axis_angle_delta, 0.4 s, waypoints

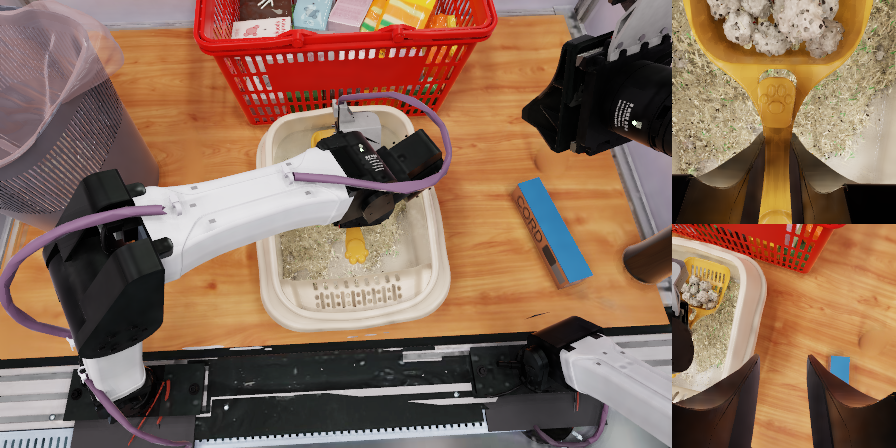R 241 -230 351, 81 26 -52, 31 -95 0, 31. L 250 -32 94, 53 7 -84, 6 -100 -4, 18. Camera -34 5 717, 38 -2 -92, -5 -100 0

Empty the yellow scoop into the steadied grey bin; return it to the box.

right position: 0.0 0.0 0.0; gripper: 3.1
left position: -2.6 1.3 6.9; rotation: -0.33 -0.91 -0.24 3.7; gripper: 0.0
